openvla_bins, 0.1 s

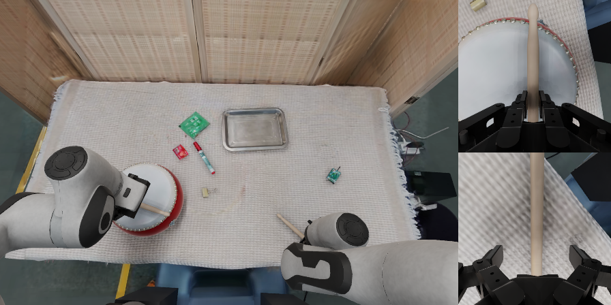R 257 288 826, -2 38 92, -68 67 -29, 85. L -285 145 722, -2 39 92, -32 87 -38, 15. Camera 889, 2 -38 -92

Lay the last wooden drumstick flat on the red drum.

128 128 128 128 128 128 243 128 128 128 128 128 128 0
